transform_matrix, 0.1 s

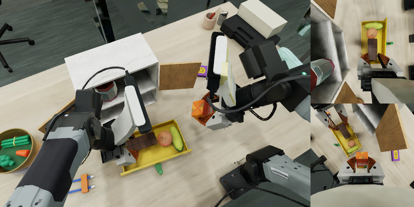R 213 -183 145, 36 44 -82, 77 -64 0, 49. L 242 51 71, -8 -43 -90, -98 19 0, 42. Camera 66 58 659, 41 -21 -89, -46 -89 0
right matrix: 0.526 0.770 0.361 0.213 0.634 -0.638 0.437 -0.183 0.566 -0.001 -0.824 0.145; gripper: 0.049
left matrix: -0.173 -0.981 -0.084 0.242 -0.881 0.192 -0.433 0.051 0.441 0.000 -0.897 0.071; gripper: 0.042

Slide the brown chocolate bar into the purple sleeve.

right matrix: 0.527 0.770 0.360 0.212 0.634 -0.638 0.437 -0.183 0.566 -0.002 -0.824 0.145; gripper: 0.043
left matrix: -0.153 -0.985 -0.082 0.239 -0.887 0.173 -0.427 0.056 0.435 0.007 -0.900 0.073; gripper: 0.027
